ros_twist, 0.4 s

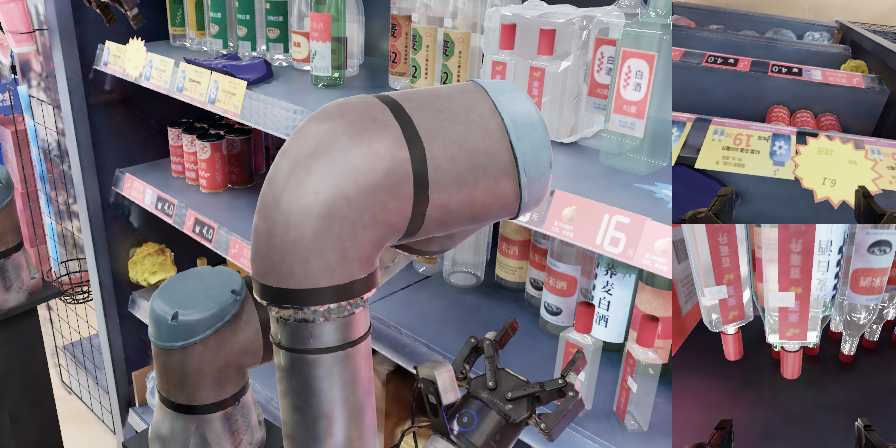R 250 -635 484, 83 -11 54, 13 99 1, 87. L 368 361 730, 50 -2 -87, 0 100 -3, 88. Camera -454 -932 947, 68 61 -40, 67 -75 0

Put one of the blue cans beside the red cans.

right_twist: {linear: {x: 0.001, y: 0.000, z: 0.001}, angular: {x: -0.01, y: 0.00, z: 0.00}}
right_gripper: {position: 0.087}
left_twist: {linear: {x: 0.000, y: 0.000, z: 0.000}, angular: {x: 0.00, y: 0.00, z: 0.00}}
left_gripper: {position: 0.088}
